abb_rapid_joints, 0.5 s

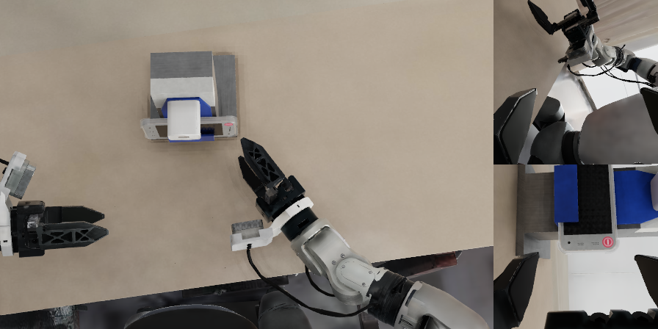R joints -23 -51 57 -17 -41 20 -21, 308 -48 82, 84 55 -5, 6 0 100, 80. L joints -28 75 -14 5 -78 71 -70, 212 140 149, 4 -97 -25, -38 -25 89, 80. Camera 81 -36 935, 24 -1 -97, -6 -100 0
T_ROB_R: MoveAbsJ [-22.7,-50.8,57.1,-17.0,-41.2,19.9,-21.5], vmax, fine, tool0;
T_ROB_R: g_MoveTo 80.0;
T_ROB_L: MoveAbsJ [-28.4,75.0,-14.2,5.4,-77.8,70.5,-70.1], vmax, fine, tool0;
T_ROB_L: g_MoveTo 80.3;

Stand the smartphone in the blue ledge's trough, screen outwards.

T_ROB_R: MoveAbsJ [-18.8,-54.3,56.8,-21.1,-42.3,20.8,-23.8], vmax, fine, tool0;
T_ROB_R: g_MoveTo 80.4;
